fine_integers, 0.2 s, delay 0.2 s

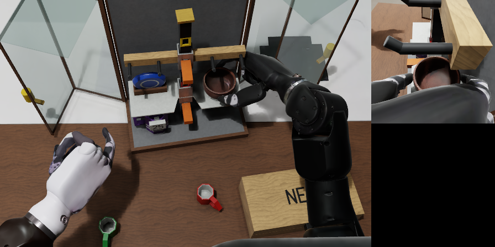R 562 -9 135, 0 87 -50, 100 4 7, 62, tips -27 79 166, -27 160 171, -36 102 114, -47 103 106, -63 105 95. L 420 234 174, 85 35 -39, 40 -92 5, 69, tips 14 93 156, 12 178 152, 27 113 100, 43 111 100, 65 111 101. Camera 97 54 858, 46 0 -89, 1 -100 0
56192,-880,13529,-15301,-16574,-9549,6246,-2667,7913,16580,-2746,16047,17067,-3560,10206,11423,-4661,10322,10648,-6279,10478,9483,41962,23433,17379,-24154,-5416,-16162,6877,1413,9271,15588,1185,17789,15226,2660,11323,10038,4303,11092,9980,6546,11067,10136

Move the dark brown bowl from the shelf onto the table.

51162,-892,14438,-14951,-16788,-9552,4170,-2668,7912,16580,-2746,16045,17068,-3560,10206,11423,-4661,10322,10648,-6279,10478,9483,41957,23423,17354,-24151,-5429,-16143,7331,1418,9330,15584,1191,17728,15239,2659,11323,10035,4303,11092,9980,6546,11067,10136
